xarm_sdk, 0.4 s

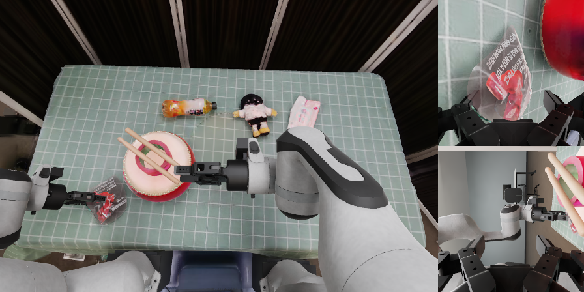R 264 80 302, -4 100 -3, 0 -3 -100, 70. L 218 391 45, 5 -65 -76, 6 -75 65, 85. Camera 131 -9 874, 35 1 -94, 6 -100 1
right.set_servo_cartesian([263.8, 80.1, 301.7, -92.0, -0.2, 2.3])
right.set_gripper_position(702)
left.set_servo_cartesian([218.0, 391.3, 44.9, 139.1, 0.0, 4.4])
left.set_gripper_position(846)

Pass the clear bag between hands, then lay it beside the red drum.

right.set_servo_cartesian([264.0, 80.1, 301.8, -92.0, -0.1, 2.2])
right.set_gripper_position(701)
left.set_servo_cartesian([214.1, 430.9, 86.2, 145.0, 0.2, 4.3])
left.set_gripper_position(847)
